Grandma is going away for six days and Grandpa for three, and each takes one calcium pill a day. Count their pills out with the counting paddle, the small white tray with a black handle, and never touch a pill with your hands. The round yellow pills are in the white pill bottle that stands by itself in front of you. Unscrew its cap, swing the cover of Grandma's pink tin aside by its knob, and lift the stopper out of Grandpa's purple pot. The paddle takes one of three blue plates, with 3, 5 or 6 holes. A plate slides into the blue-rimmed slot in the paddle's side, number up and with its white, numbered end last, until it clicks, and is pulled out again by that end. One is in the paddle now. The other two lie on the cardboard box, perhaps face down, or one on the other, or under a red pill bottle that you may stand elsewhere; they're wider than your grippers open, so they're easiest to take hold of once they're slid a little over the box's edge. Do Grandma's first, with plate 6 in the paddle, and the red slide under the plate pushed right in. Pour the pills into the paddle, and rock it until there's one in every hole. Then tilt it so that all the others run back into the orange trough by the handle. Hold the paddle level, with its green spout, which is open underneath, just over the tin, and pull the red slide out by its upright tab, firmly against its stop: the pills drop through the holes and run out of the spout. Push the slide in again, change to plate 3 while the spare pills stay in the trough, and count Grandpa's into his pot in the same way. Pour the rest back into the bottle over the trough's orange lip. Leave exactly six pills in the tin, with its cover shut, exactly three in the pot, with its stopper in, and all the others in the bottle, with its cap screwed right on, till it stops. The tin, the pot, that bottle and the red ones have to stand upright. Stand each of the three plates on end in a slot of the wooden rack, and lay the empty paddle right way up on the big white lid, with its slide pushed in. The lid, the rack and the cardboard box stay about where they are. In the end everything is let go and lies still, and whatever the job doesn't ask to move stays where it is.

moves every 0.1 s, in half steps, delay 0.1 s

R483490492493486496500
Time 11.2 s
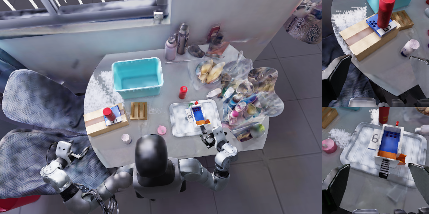C568 R564725307462560571590504544082e570720245 L406708287528559575594497467082e425695224

R466480486488470491500
R458480488486468490500
R462486495491474494500
R465492500493478496500e520466511
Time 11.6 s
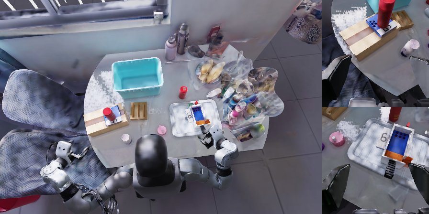C568 R559723306457566561583502556082e573715246 L406708287528559575594497467082e425695224

R465494502493478496500e520464511
R475494502494484499500
R477494509500490500460
R476500513500492500460
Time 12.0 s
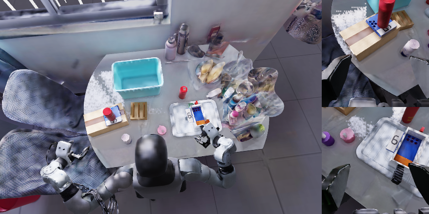C568 R553722306451569553575503566075e576711249 L406708287528559575594497467082e425695224

R471504516499488498466
R472506514497488497485e510482519
R472506514499488498494e508480516
R468504513499488498500
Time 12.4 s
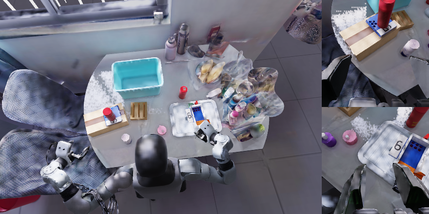C568 R549722309449570550571502570036e577710253 L406708287529559575594497467082e425695224

R467504517500488498500
R479504511499492498500
R482510508498494500500
R479512511500494500500e504488507
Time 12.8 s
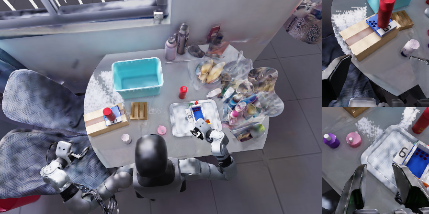C568 R544723311446571546566502575035e578708257 L406708287529559575594497467082e425695224

R474512514502494499500e503486511
R470512515502492500500
R471510518502494500500
R471512516500494500500
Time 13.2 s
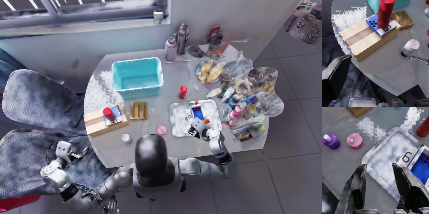C568 R540725314445571545563500577035e578707259 L406708287529559575594497467082e425695224

R474514514500494498500e502488517
R476516513500494498500e503484513
R472514512502494500500
R470514511
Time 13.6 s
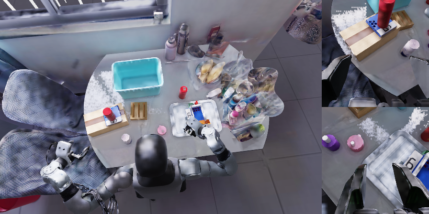C568 R535728316445571543560499580035e578706263 L406708287529559575594497467082e425695224

R473516510502496500500
R474520506e499494514
R474522506500496498500e501492515
R471518507
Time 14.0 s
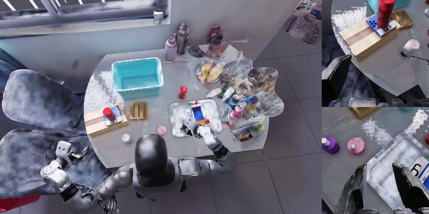C568 R531732317444571542559499581035e578707266 L406708287529559575594497467082e425695224

R471518509502496500500
R473518508
R474520504500496500500
R475520500
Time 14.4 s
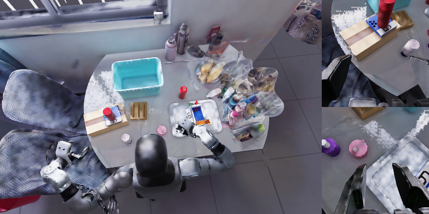C568 R526735318443571541557498582035e577708268 L406708287529559575594497467082e425695224

R478522499
R476522496500498498500
R478522497e495506513
R478520499e495504513
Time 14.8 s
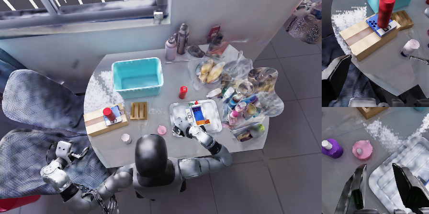C568 R522740317443572539556500583035e576711270 L406708287529559575594497467082e425695224

R476520496500496500500
R474518498
R484512500
R487510501
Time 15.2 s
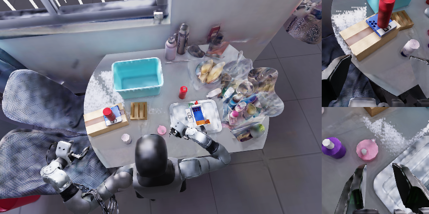C568 R518744316442573537554501584035e574712272 L406708287529559575594497467082e425695224

R488508499502500499500
R484510496
R486510497
R487510495500498498500
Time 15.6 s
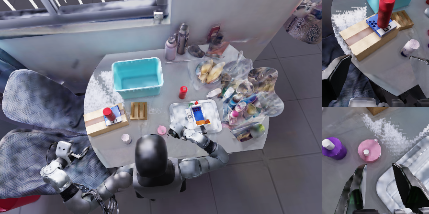C568 R516746315442573537555501584035e573714273 L406708287529559575594497467082e425695224

R490508498
R492508498e501496506
R492506500e501494506
R490504500
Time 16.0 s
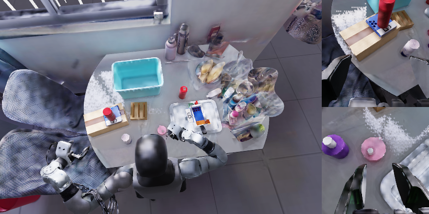C568 R514749314444574536554501584035e572716273 L406708287529559575594497467082e425695224

R488502499500498502500
R488500499
R492502500
R492502498
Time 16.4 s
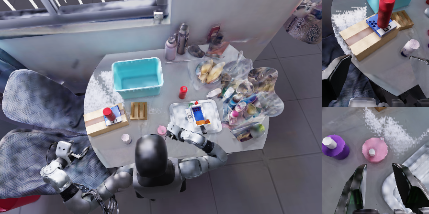C568 R513750313443574535554501584035e572716274 L406708287529559575594497467082e425695224

R492502500
R492502500
R494502501
R493502502
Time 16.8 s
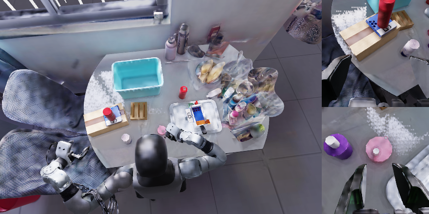C568 R512751312443575534554503584035e572716274 L406708287529559575594497467082e425695224

R491500502e500494508
R492500500502498500500e500494508
R492500500
R490498500
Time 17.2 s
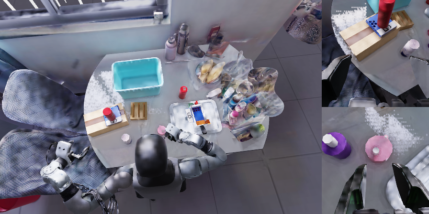C568 R512753312444575535554501584035e572716274 L406708287529559575594497467082e425695224

R491496502
R495494503
R495494503
R497494503
